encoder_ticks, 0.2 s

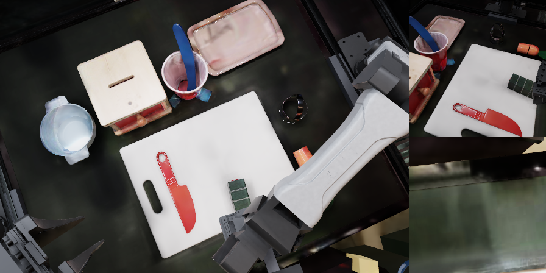R joints 26 133 110 -58 -13 -58, -197 -53 32, -26 4 -96, 11 99 1, 73. L joints -42 66 66 -50 -49 -45, -97 199 243, 29 -81 -51, -94 -35 3, 45. Camera -117 14 735, 17 -8 -98, -40 -92 0
2346,3561,3295,1388,1902,1392,73,1567,2804,2795,1474,1496,1538,45

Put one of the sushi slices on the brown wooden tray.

2346,3560,3294,1388,1905,1392,73,1566,2783,2780,1480,1480,1557,44
